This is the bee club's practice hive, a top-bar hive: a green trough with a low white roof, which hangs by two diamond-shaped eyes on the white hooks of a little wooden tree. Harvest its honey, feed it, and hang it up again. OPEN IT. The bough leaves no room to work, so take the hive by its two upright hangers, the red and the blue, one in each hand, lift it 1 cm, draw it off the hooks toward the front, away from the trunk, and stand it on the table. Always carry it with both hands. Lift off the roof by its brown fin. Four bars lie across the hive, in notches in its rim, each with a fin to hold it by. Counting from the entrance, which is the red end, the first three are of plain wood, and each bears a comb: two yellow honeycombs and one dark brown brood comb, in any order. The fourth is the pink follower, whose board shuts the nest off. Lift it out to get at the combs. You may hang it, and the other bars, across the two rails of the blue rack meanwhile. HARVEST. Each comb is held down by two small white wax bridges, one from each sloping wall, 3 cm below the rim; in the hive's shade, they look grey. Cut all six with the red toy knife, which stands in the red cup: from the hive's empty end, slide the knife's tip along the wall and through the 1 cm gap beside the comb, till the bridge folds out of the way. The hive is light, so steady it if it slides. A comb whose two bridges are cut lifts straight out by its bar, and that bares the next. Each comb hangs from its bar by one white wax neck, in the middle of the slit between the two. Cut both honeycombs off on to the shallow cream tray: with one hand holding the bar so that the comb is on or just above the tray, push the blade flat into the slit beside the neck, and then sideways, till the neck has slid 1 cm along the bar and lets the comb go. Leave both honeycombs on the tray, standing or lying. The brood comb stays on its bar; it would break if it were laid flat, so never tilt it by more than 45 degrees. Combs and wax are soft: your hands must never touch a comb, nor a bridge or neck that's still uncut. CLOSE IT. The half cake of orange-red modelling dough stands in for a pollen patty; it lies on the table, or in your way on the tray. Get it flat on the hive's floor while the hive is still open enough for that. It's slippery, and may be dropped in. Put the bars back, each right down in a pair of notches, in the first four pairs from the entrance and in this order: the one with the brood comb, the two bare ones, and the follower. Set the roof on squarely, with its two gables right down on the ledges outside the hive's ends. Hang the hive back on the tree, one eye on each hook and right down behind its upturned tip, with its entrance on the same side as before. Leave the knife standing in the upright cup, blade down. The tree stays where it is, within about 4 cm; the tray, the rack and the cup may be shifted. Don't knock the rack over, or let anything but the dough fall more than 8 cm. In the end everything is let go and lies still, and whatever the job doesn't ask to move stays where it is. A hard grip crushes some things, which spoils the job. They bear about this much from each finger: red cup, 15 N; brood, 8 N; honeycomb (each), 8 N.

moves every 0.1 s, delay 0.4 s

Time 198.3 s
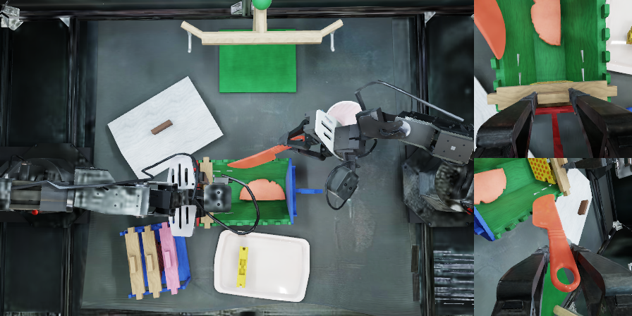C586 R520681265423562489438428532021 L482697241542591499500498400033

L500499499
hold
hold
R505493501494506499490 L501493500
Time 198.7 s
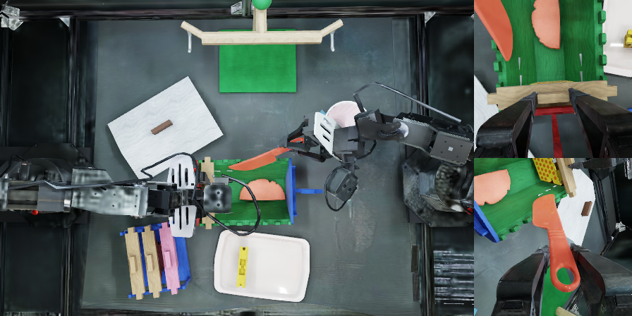C586 R520682265423563488437429531021 L482696241544590499500498400033

R510485502489512498490 L502485501
R513479502487514497490 L502480500
R514476502488514497490 L502478500
R514477492488512496490 L503474498
R514478481487510496490 L504471496
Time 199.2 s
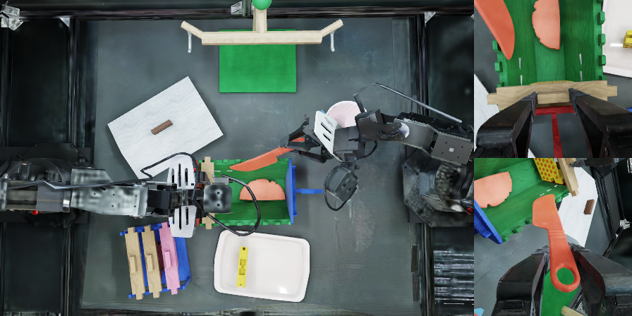C586 R521682264424564489437432539021 L483695241543590499500498400033

R513481470488508494490 L505469495
R512483465488507493490 L504469494
R511486463489507492490 L510476487500501499490
R510487463490507492490 L515484479
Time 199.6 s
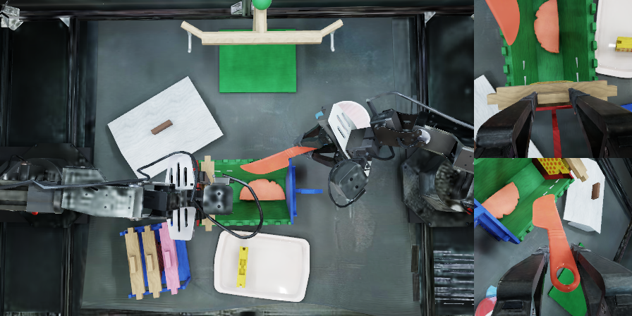C586 R528677262427568490442447562021 L483687241544590499500499400033

R505490476496504496490 L512493483
R505490477497504496490 L512496481499502501490
R508491472495507494490 L515495481
R504490477497504497490 L511497484
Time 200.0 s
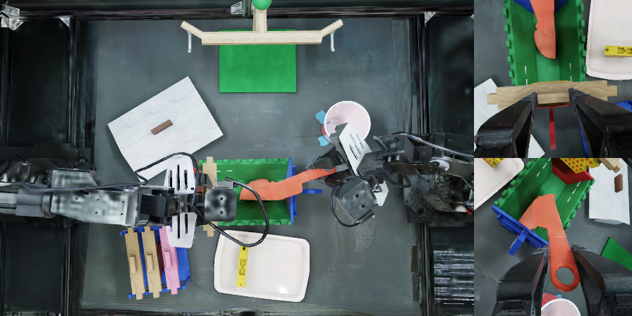C586 R534674250434574485446467577021 L486677239544590499499499400033

R506493475498504496490 L513499481500501500490
R508494474497508495490 L517501479
R512497464497509494490 L520501474500502500490
R513498463498509494490 L520501472
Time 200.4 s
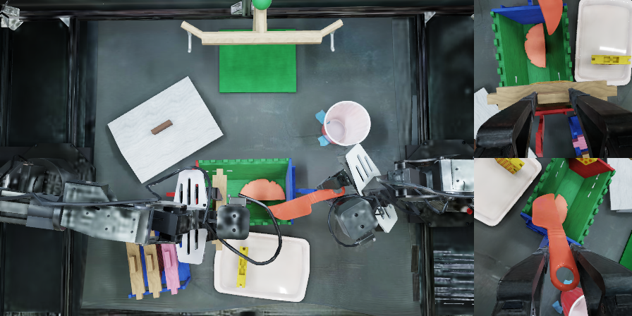C586 R538673240441579485450479584021 L491674233544590497497498400033

R506496477500505498490 L512501481
R506499479502506499490 L513504482
R509505477502510497490 L516508480500501500490
R507503479502505498490 L512507484
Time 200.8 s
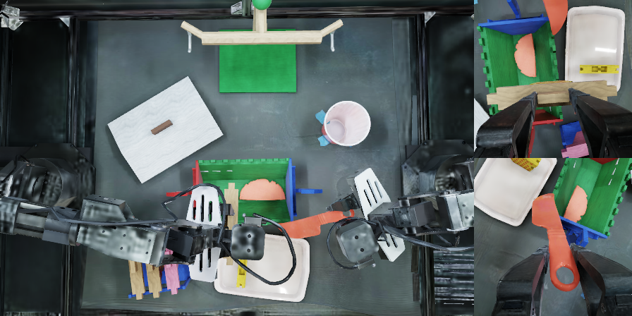C586 R544674228448584488461489592021 L497674225545589496495499400033

R508505479503505500490 L512506482
R510508479504510501490 L516507480499500499490
R515514472506510502490 L518512476
R518520472508509504490 L518515475500502499490
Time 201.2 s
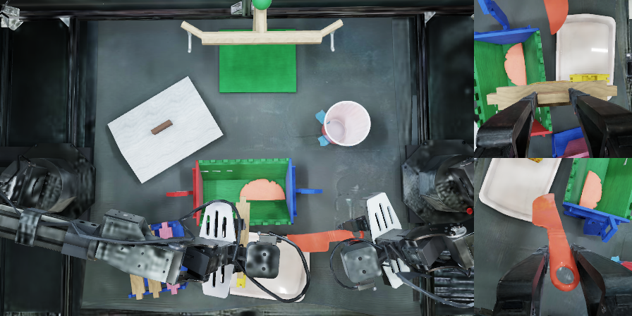C586 R549677219452587493469491595021 L502675219544590496493499400033

R510513484507505504490 L511510483
R510513485507504507490 L511512484
R511517485508507509490 L514513482
R510513486507502507490 L511510486
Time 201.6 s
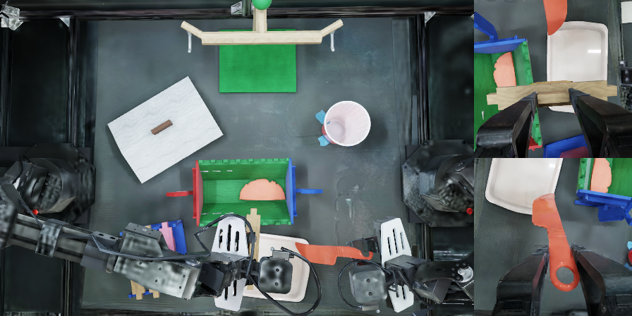C586 R554682211451587504487488598021 L507679213544589495492499400033

R511513484507500511490 L511511483499501499490
R511517483507503516490 L514512481
R509512485506500512490 L510509486
R510512484505497514490 L511510483500501499490
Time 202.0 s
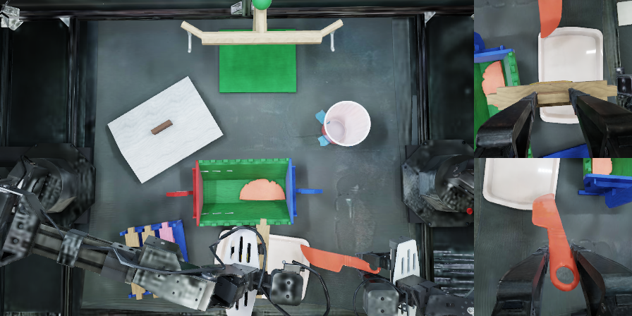C586 R560688205446583513495481598021 L511684208544590495491499400033

R509514485504499519490 L514512481
R512518479504497522490 L513518482499501499490
R510518479503495523490 L509520485
R506516482501494523490 L507519488
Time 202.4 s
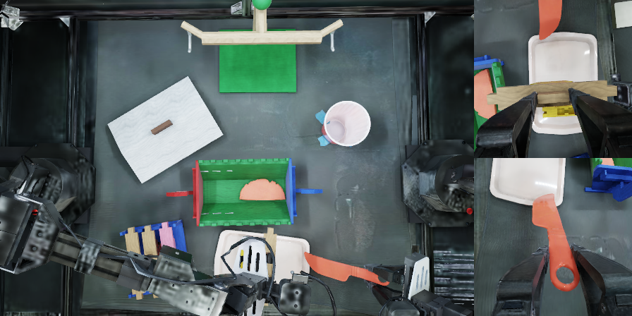C586 R563693200436574519502477597021 L515688204545589494490499400033

R504513485500494521490 L506518489499500499490
R502508489500494515490 L505512491
R495506494498497514490 L503509494
R490505499496499514490 L501507497
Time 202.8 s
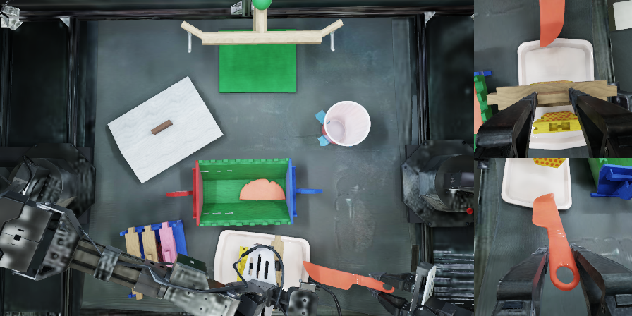C586 R568700194420557519508479597021 L519695199544589494489499401033

R490504499496499513490 L500507498
R493501499498498509490 L498506498
R494500500498498508490 L497508499
R493501500497498508490 L497508499
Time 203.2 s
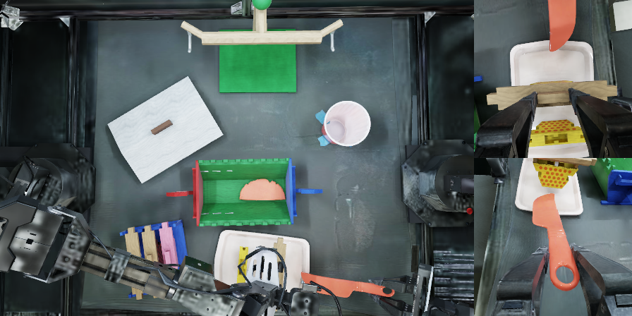C586 R568705190410541515509485598021 L521699197545589493489499401033

R492501501496498509490 L497509500
R492502500496498509490 L497509499
R493501501497499508490 L496508499
R495500501500499505490 L496506499
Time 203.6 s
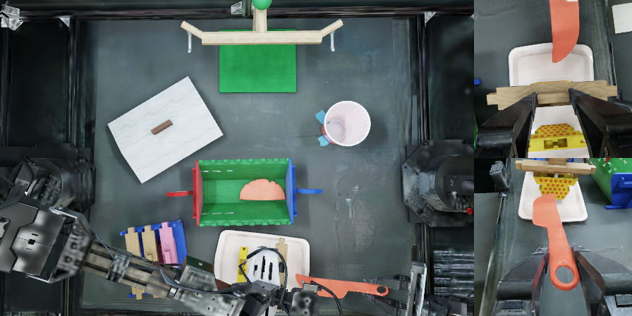C586 R565707189406532512510493599021 L521701197546589493488498401033

R496498503 L496504499
R497497503 L497504499
R497497503 L497503499
R498497502 L498501499
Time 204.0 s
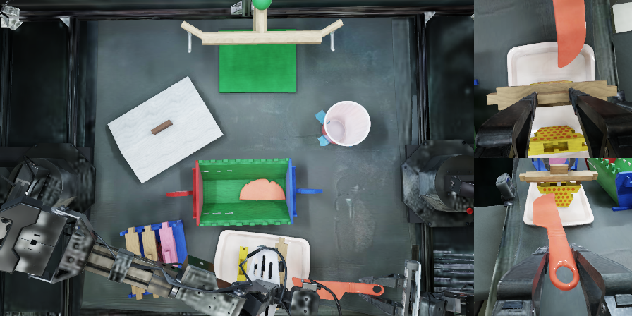C586 R564708189404525509510500600021 L521702197546589493488498401033

R498497502 L498501499
R497497502 L499500499
R498498501 L499500499
hold
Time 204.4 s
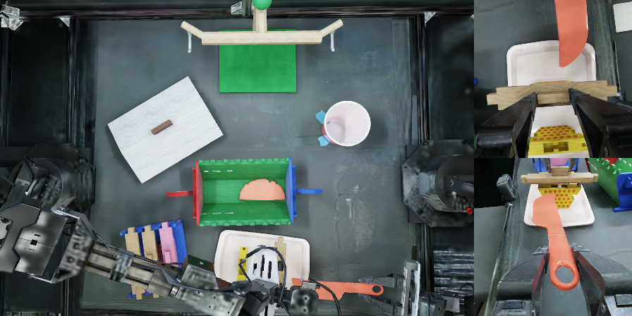C586 R564708189403524509509499600021 L521703197546589493489498401033

hold
hold
hold
R497500501
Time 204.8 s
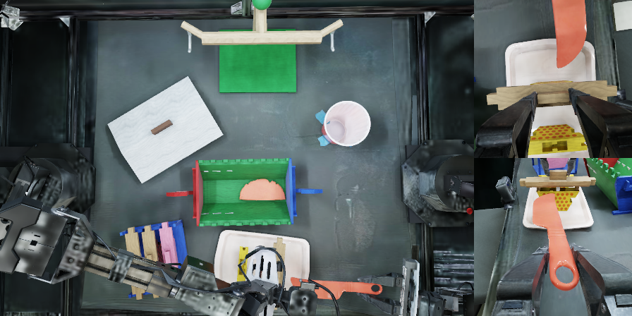C586 R563708189403523509509499600021 L520704196545589493489498401033

R494500500
R494501500
R493501500
R493501500
R493501500
R496501500
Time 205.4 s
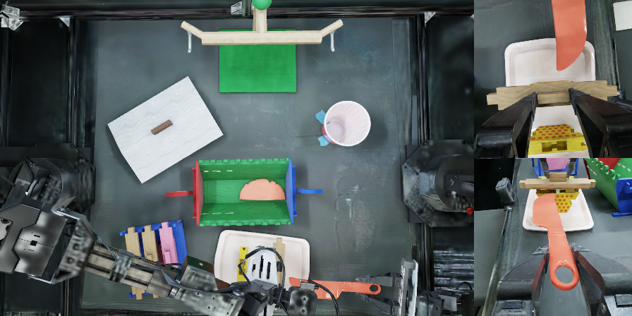C586 R562708189403523509509498600021 L520704196545589493489498401033

hold
hold
hold
hold
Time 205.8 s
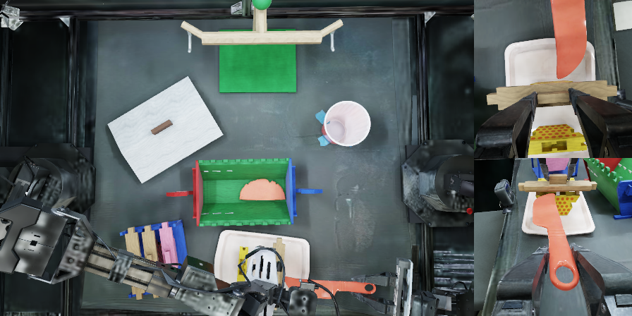C586 R559708190403523510510498600021 L520704196545589493489498401033

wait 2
R498501501
R495500503
R495500504
R493500503
R492500501
